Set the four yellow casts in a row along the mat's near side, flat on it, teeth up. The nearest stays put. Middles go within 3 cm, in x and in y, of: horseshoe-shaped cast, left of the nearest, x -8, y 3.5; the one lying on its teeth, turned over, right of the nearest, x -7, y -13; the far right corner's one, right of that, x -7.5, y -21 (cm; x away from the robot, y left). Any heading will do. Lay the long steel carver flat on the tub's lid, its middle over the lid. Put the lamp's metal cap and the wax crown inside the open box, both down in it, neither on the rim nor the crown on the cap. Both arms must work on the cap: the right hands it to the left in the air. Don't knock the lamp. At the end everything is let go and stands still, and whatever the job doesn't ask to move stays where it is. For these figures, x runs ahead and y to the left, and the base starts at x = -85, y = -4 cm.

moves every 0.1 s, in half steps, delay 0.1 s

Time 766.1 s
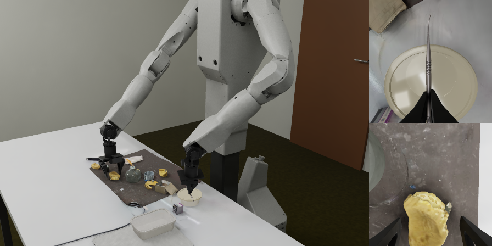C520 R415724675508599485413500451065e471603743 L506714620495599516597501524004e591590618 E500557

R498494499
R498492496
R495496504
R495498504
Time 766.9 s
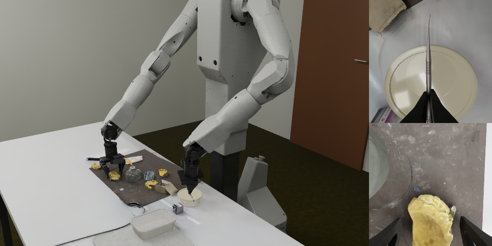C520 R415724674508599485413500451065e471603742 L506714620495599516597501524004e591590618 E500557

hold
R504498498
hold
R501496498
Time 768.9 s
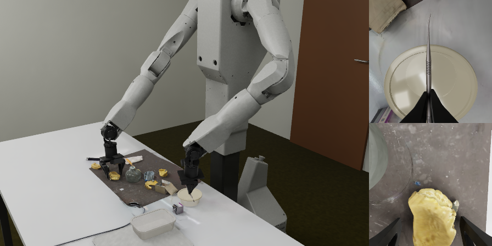C520 R415724675508599486413500450065e472603742 L506714620495599516597501524004e591590618 E500557

R498496499e498490492
Re500490490
R499496502
R499494494
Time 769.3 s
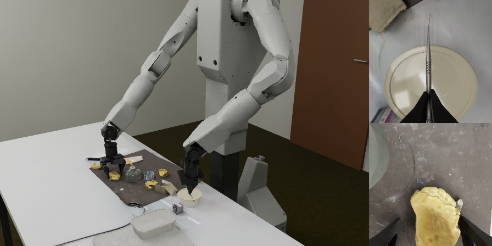C520 R416725676509599486413501451065e472603742 L506714620495599516597501524004e591590618 E500557

R501496496e501492491
R499500504
R499492494
R498494496
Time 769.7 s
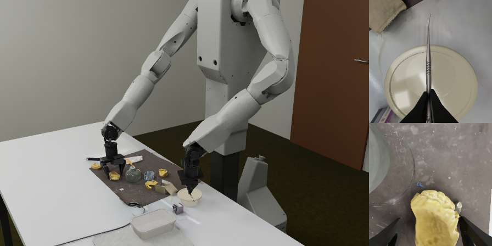C520 R416725675509599486413500451065e472603742 L506714620495599516597501524004e591590618 E500557

R497500508
R497498508
R502496497
Re503494492
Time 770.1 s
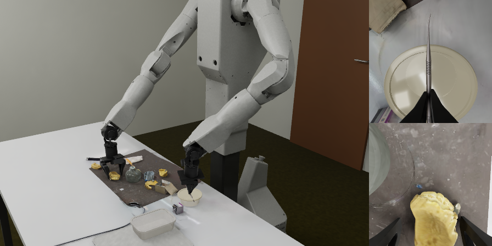C520 R416724675509598485413500451065e471603742 L506714620495599516597501524004e591590618 E500557

hold
R503496495
R503496495
R501496498
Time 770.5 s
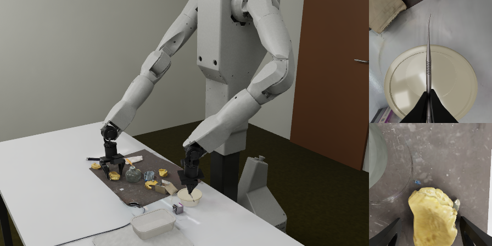C520 R415725676508599486413500451065e472603742 L506714620495599516597501524004e591590618 E500557

R500496500
R498496503
R497498505
R496498507e501494496
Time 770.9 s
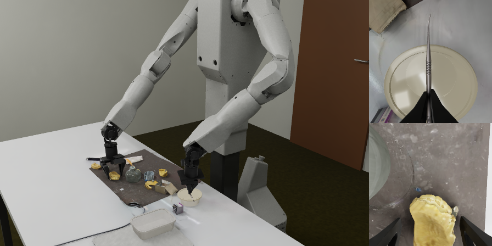C520 R416724674509598485413500450065e471603742 L506714620495599516597501524004e591590618 E500557

R499496502
R503496495
R503496495
R502496497
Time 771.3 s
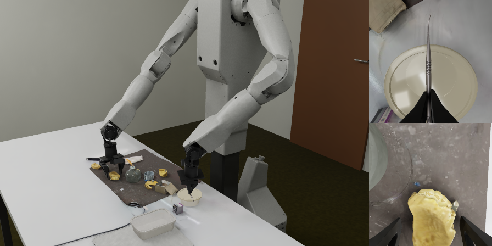C520 R415725676508599486413500451065e471603742 L506714620495599516597501524004e591590618 E500557

hold
R499496502
hold
R498498503
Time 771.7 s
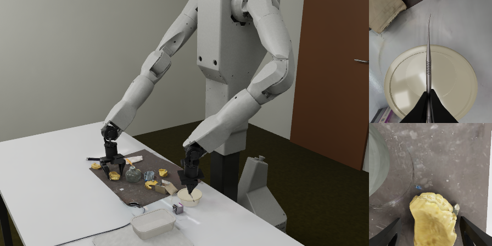C520 R416724674509598485413500450065e472602742 L506714620495599516597501524004e591590618 E500557

hold
hold
R503494495500498500463 L500496500500500500520
R503496495500498500463 L500496500500500500520
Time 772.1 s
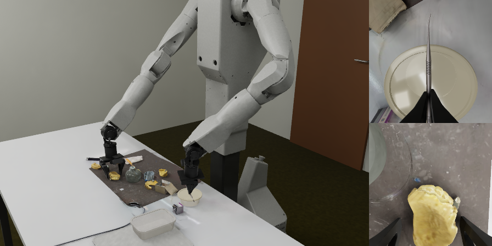C520 R415725676508599486413500451052e472602742 L506714620495599516597501524007e591590618 E500557

R500496500500500500476 L500496500500500500516
R499498502500500500488
R498496503500500500488
R499496502500500500488
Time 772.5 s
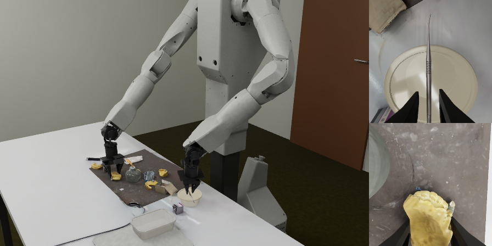C520 R416724674509599485413500450041e472602741 L506714620495599516597501524022e591590618 E500557

R497498505
R498472511500504493490 L502484501
R497448515499506487490 L501472503
R491450520498506489490e434502605 L499474502
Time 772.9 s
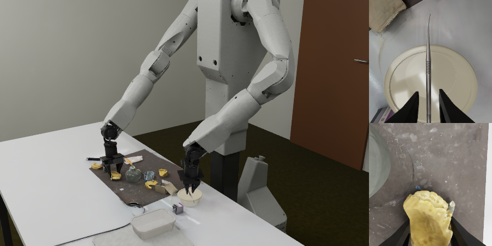C520 R417722673512598484413503450041e468603748 L507714620496599516597500524022e592590618 E500557

R488448543497512479490e441500598 L492468512507500504500
R492448550496518471490 L485458522513498506500
R500456550495520468490 L476450539518496510540
R512464547496518466490 L471454546522496510540
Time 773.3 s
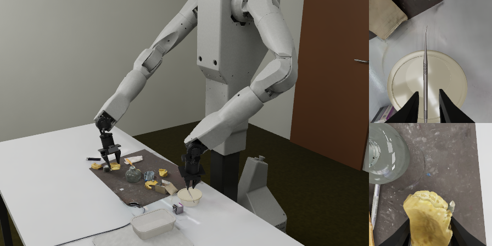C520 R415712679525595480410515458041e459603762 L506709623493598521597501525029e594588617 E500557

R525472541498518464490 L471462557525496512540
R529472532495518465490 L471466557527496514534
R530472527495518465490 L478472560528496512522
R530474530496516466490 L479474556527496511509
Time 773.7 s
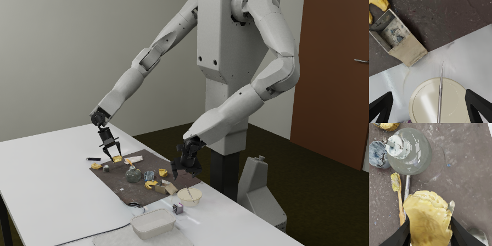C520 R420706686545585473412536469041e457604771 L499702631484591537595505530084e595587616 E500557

R527476531496518466490 L479476556527496511500
R529478529496518466490 L472474556528496512500
R531480529498518464490 L473476554528496512500
R532478527496518463490 L473480554528496512500e503524521
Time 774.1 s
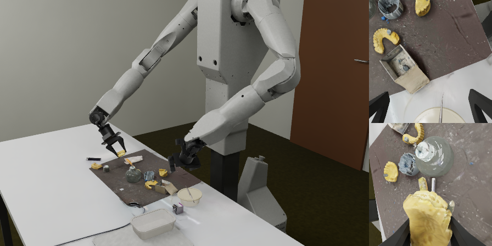C520 R426701691561569463421558479041e457607778 L494697643475580555594506534088e597590618 E500557

R532478524495518465490 L477484548528494512500e501526523
R534482525496518466490 L482488548528494512500
R534484528498518464490 L486490549528494509500
R536482525496518463490 L480486547528494509500
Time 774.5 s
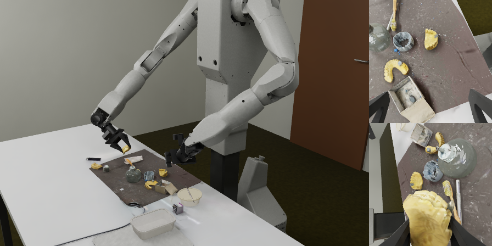C520 R431697695570554453434573486041e460609782 L490694650467567566592507539088e596594621 E500557

R536480522496518463490 L474482545527494511500
R537482520498518464490 L473484547525494512500
R537482520495518465490 L475484548528494512500
R540480520495516465490 L480486551529496510500
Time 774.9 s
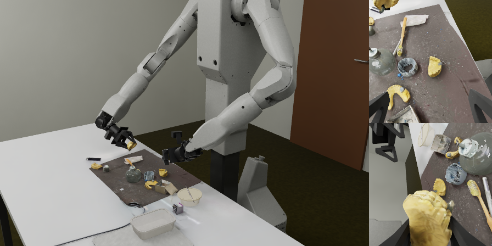C520 R437694698574534442452587491041e464613788 L485690659459550576589507544088e595598625 E500557

R541482521496516463490 L478486550527496511500
R543482519496518463490 L473484550527494511500
R543482519496518463490 L472484551527494511500
R547482520496516463490 L473484554527494511500
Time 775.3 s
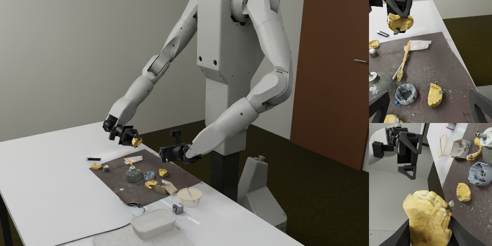C520 R445690701571511430477597492041e471618796 L480687669452529583587505549088e592605631 E500557

R550482519495516465490e533512551 L475484555527496511500e487538547
R550480515495516465490e533510554 L475484555525496510500e488538550
R550484515496516466490 L476486554523494509500
R544480510497516469490 L482490551517496507500
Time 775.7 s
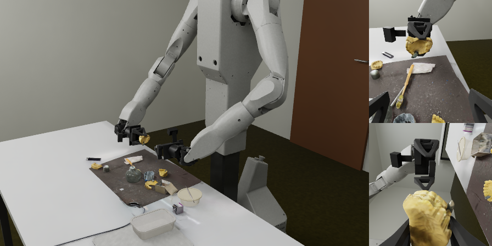C520 R453686703561492421500599490041e478621804 L474683678447511584585502553088e590611638 E500557

R540488508499508477490 L487494533511498505500
R538492501497506483490 L490492518508498503500
R528488495496506485490e508496517 L488490511506498502500
R518482491496508485490e498494518 L488490511505498503500e499512523
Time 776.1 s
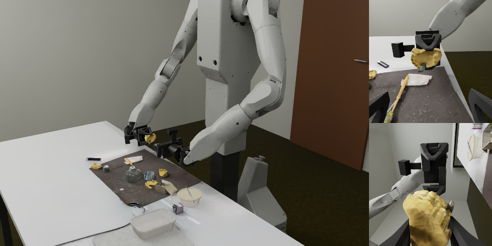C520 R460686704553482417514598488041e485624809 L473683684446505584584500554088e588614643 E500557

R516484491498504492490 L490492510505500503500e499514526
R503482495497504493490 L495496514
R507488497499502494490 L504502519504500498500
R510492492499502494490 L498498513503500499500
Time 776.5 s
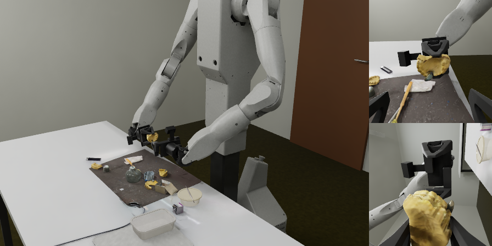C520 R462684702551479416518597486041e485624811 L471682685446502584584501554088e588616645 E500557

R514492490498504492490e492492504 L495494511503500502500
R514492490498502492490e488490504 L492492512
R508494496 L493494507
R489486498 L496494502e502504511
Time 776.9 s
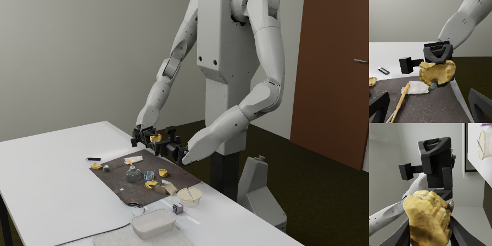C520 R467686701549477416523596488041e485624811 L471682686446500584584501554088e588617647 E500557

R488484497 L498496499e504504512
R496488499
R500492500 L503500507
R500494500 L501498506
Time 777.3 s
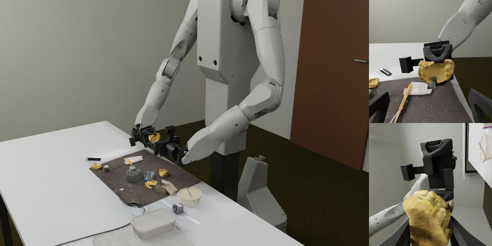C520 R465684701549477416523596487041e485623811 L471682686446500584584501554088e588618648 E500557

R500496500 L497496501
R500496500 L498496499
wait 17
L486502527501498498500
L475506548
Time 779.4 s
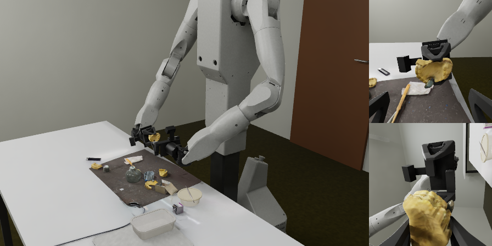C520 R465684701549477416523596486041e485623811 L470682687446500584584501554088e588618649 E500557

L475502551
L481498550
L481498535e489512531
L482500526e493512529
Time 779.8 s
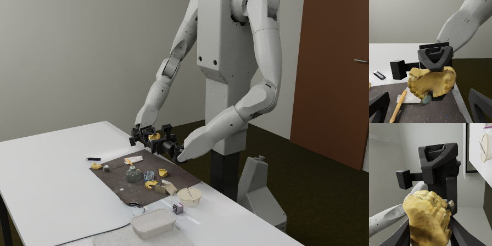C520 R465684701549477416523596486041e485623811 L466683696445500584584500555088e585620653 E500557

L488500525
L493500524
L493498517
L492496512
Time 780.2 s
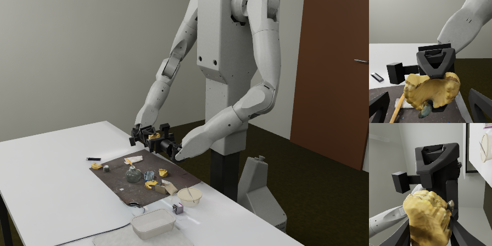C520 R465684701549477416523596486041e485623811 L463683699445500584584500555088e583622656 E500557

L492496512
L490496515
L490496515e495504518
L491496513e498504518
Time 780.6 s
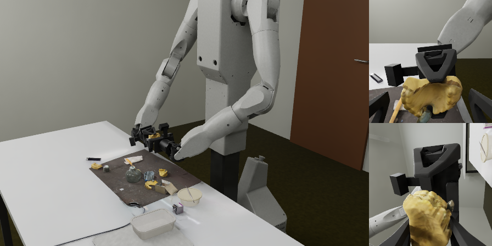C520 R465684701549477416523596486041e485623811 L462684701445500584584500555088e582623657 E500557

L496494509502498501462
L501498506502500501462
L503498502502500501475
R502496501 L498498499500498500488
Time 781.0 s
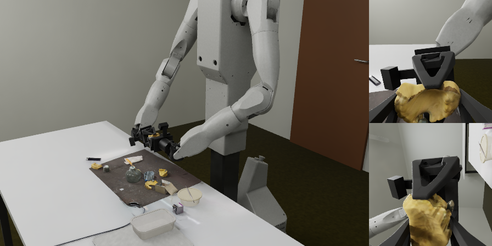C520 R465685701548477416522597487041e485623811 L462684703446499584584501554063e582624660 E500557

R501494498 L499498497500498500488
R501494498 L498496496500498500488
R503496499 L498496496
R502496501
R500496500
R500496500 L498496499
R500496500
R499496502 L498496499
R500496500 L497496501
R500496500
R500496500
R500496500
R500496500
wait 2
R500496500500500500518
R501496498500500500518
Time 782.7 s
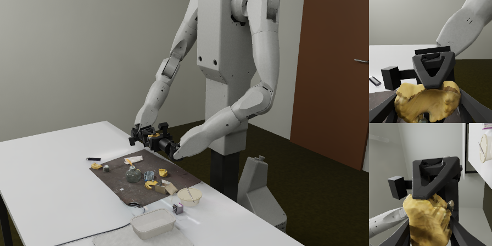C520 R464684701548477416522596486042e484623811 L461684704445499583583501555063e582624660 E500557

R500498500500500500514 L502496501
R502506501 L507494504
L505494503
L503496502
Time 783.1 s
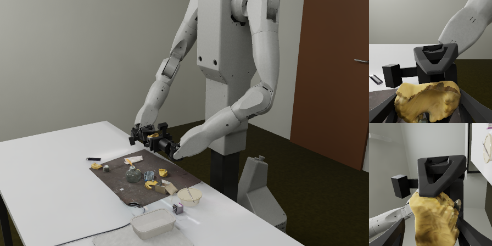C520 R465683701548475416523596485057e484623811 L461684703444500583583500556063e582624660 E500557

L502496501
R484506523503502502500 L516498480498502499490
R467514548505502503500 L529498457
R467514548505502503500 L529498454
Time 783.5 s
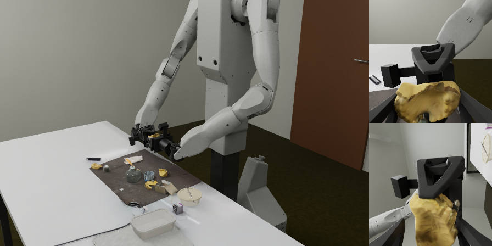C520 R464684703548476416523596486057e484622812 L464684701446500584584500554063e583623658 E500557

R448516534518504510500 L517510468485502494490
R439518512530504516500e460470531 L508518491472508491490
R433506498534504518500e456466533 L501516506468512490490
R434502494533502520500 L489506505468510493490
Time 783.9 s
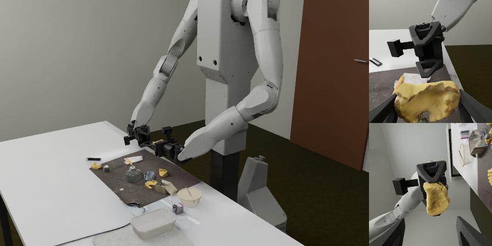C520 R455691708548498412513599505057e479619817 L468691697450518585586502551063e586621653 E500557

R434500494531506519500 L484504502468508493490e494488484
R450506492534504518500 L489506502467510492490e493488486
R461506490535504516500e468472519 L493508507470510491490
R463506490533504515500e463470516 L493508510470510491490
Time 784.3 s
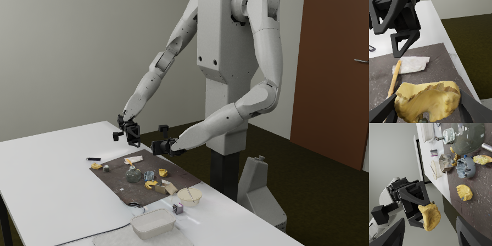C520 R443693706543523413502596526057e475616820 L467694697456538581589507545063e585619651 E500557

R457506492534502518500 L489506509470510491490
R441496487530506520500 L488504507467510492490
R444496483531506521500 L487502505467510492490
R459502482531504519500e463474490 L486502507468510493490
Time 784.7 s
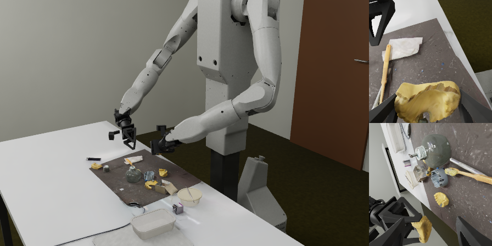C520 R433697705535553423490584553057e469612821 L466700698466562571593510536063e581617647 E500557

R464504482532504517500e458472484 L487504508470510491490
R452500482533502520500 L486504510470510491490
R440492478531506521500 L484500516470510491490
R446496476531506519500 L482500519468510493490
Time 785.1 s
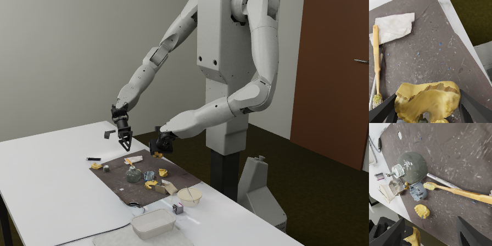C520 R426700703525575439482566573057e464610817 L467705697476579556596509528063e576616646 E500557

R462504474532504517500 L483500518468510493490
R466506472532504517500e474488446 L483502518471510493490
R461508471531504519500e476488440 L483502518471512493490
R451504476533504520500 L481504514470512491490
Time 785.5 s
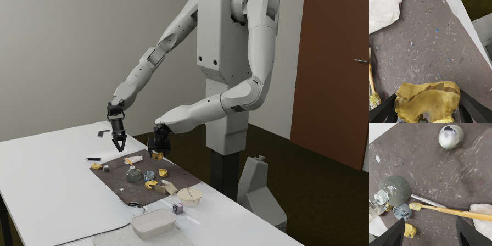C520 R421703700516588456478546586057e461609809 L466708698484590541598508520063e570615647 E500557

R440502471533506520500 L481506514467510492490
R450506466531504519500 L480510511467508492490
R458516466529504517500 L484514509470508491490
R463516470526504515500 L486514507474508492490
